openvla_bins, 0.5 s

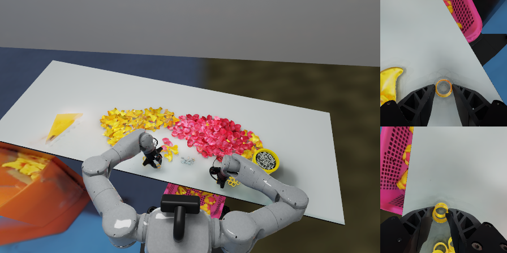R 171 319 1304, -19 52 83, 14 -82 55, 23. L -199 240 1359, 24 71 67, -66 62 -42, 23. Camera 1301, 2 -55 -84

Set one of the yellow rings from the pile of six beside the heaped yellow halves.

130 134 136 128 128 128 52 128 128 128 128 128 128 43
